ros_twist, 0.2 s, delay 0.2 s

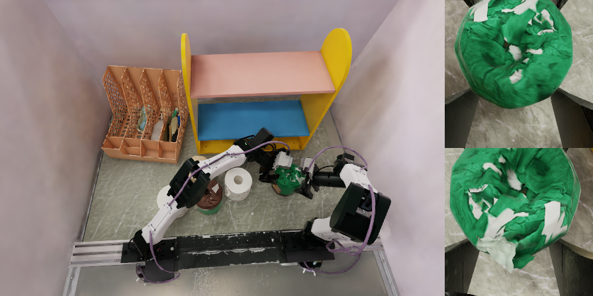R 224 -303 71, 34 73 -59, 92 -39 5, 81. L 260 -223 82, -33 -78 -54, -91 41 -4, 84. Camera -122 30 988, 50 -3 -87, -6 -100 0

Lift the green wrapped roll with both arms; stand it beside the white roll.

right_twist: {linear: {x: 0.001, y: 0.002, z: 0.000}, angular: {x: -0.01, y: 0.01, z: 0.01}}
right_gripper: {position: 0.080}
left_twist: {linear: {x: -0.001, y: 0.002, z: 0.004}, angular: {x: -0.01, y: 0.00, z: -0.01}}
left_gripper: {position: 0.083}
